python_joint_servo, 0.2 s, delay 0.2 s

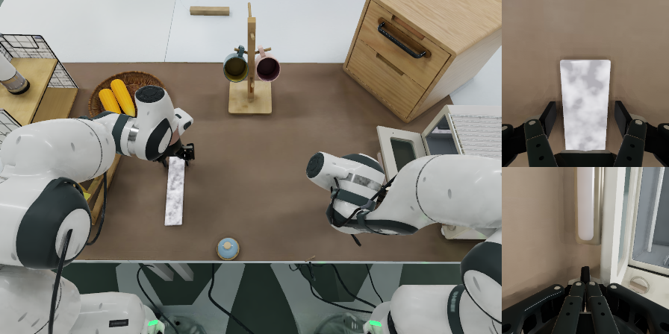R joints -14 -4 39 -152 -43 113 59, 342 -395 35, -2 -77 -64, -1 -64 77, 0. L joints 1 6 -16 -136 4 141 -19, 492 278 9, 0 0 -100, 5 -100 0, 70. Camera -42 42 949, 48 -1 -88, -1 -100 1
right.servo_j([-0.236, -0.071, 0.680, -2.645, -0.756, 1.969, 1.031])
right.gripper.move(0.000)
left.servo_j([0.024, 0.098, -0.283, -2.372, 0.073, 2.455, -0.329])
left.gripper.move(0.070)

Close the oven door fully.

right.servo_j([-0.211, -0.304, 0.628, -2.677, -0.627, 1.931, 0.810])
left.servo_j([0.024, 0.088, -0.284, -2.375, 0.068, 2.449, -0.326])
left.gripper.move(0.071)
